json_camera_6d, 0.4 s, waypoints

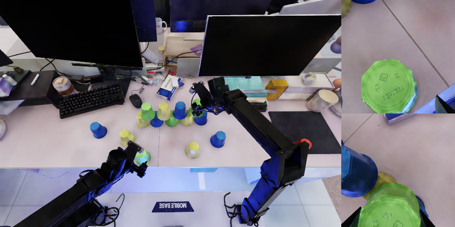R 131 -40 786, -35 5 94, 79 -53 32, 54. L -148 199 743, 38 -12 92, 84 46 -28, 87. Camera 805, 0 -53 -85
{"right": {"position": [0.131, -0.040, 0.786], "rotation": [-0.511, -0.847, -0.148, 0.785, -0.529, 0.321], "gripper": 0.054}, "left": {"position": [-0.148, 0.199, 0.743], "rotation": [0.392, -0.879, -0.272, 0.840, 0.462, -0.284], "gripper": 0.087}}

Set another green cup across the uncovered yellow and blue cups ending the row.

{"right": {"position": [0.129, -0.033, 0.805], "rotation": [-0.509, -0.848, -0.147, 0.787, -0.527, 0.321], "gripper": 0.039}, "left": {"position": [-0.137, 0.193, 0.763], "rotation": [0.389, -0.877, -0.282, 0.837, 0.464, -0.290], "gripper": 0.087}}
